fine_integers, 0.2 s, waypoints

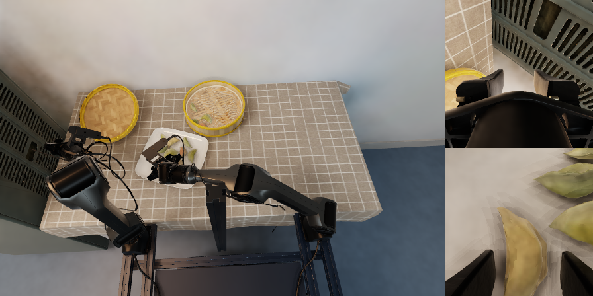R 268 232 31, 52 26 -81, 56 -82 10, 41. L 319 572 148, 59 69 -41, -17 60 78, 42. Camera -167 14 936, 48 -2 -88, -6 -100 -1
26845,23160,3077,-27630,-9081,-9286,4088,31882,57184,14841,1791,22011,11605,4180

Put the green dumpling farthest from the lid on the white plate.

26461,21985,8976,-27579,-8845,-9333,4082,31876,57185,14846,1771,22013,11603,4074
